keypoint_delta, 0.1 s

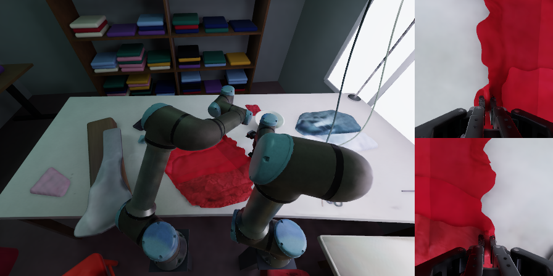R 283 843 571, 0 100 0, 81 0 58, 9. L 112 840 804, 0 100 0, -81 0 -58, 9. Camera 909, 0 76 65, 100 0 0

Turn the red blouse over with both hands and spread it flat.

R496499513509499503493499495 L483498501509500504493500496
